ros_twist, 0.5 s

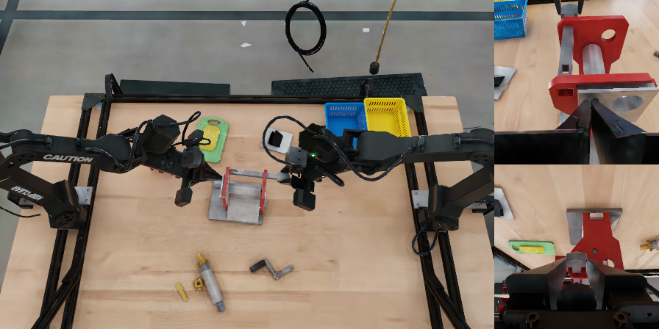R 72 -78 133, 8 63 -77, -99 12 0, 24. L 71 84 128, -9 -84 -53, -99 11 -1, 0. Camera -297 2 1028, 41 1 -91, 1 -100 -1

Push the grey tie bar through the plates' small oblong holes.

right_twist: {linear: {x: 0.003, y: 0.006, z: 0.000}, angular: {x: 0.00, y: 0.00, z: 0.00}}
right_gripper: {position: 0.000}
left_twist: {linear: {x: 0.000, y: 0.000, z: 0.000}, angular: {x: 0.00, y: 0.00, z: 0.00}}
left_gripper: {position: 0.000}
